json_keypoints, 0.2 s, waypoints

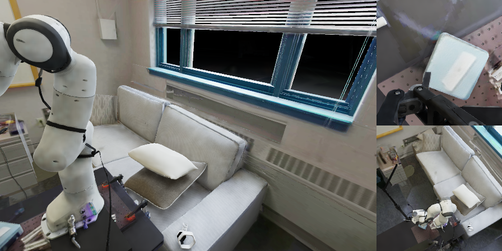R -289 125 476, 9 -1 -100, 87 -48 9, 86. Camera -98 -675 1058, 65 62 -44, 71 -70 5
{"arm": {"points": [-300.0, 126.4, 595.2, -335.2, 150.4, 471.1, -242.3, 99.6, 480.4]}}

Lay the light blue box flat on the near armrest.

{"arm": {"points": [-303.9, 70.7, 590.2, -346.4, 85.2, 466.7, -243.9, 54.5, 474.4]}}
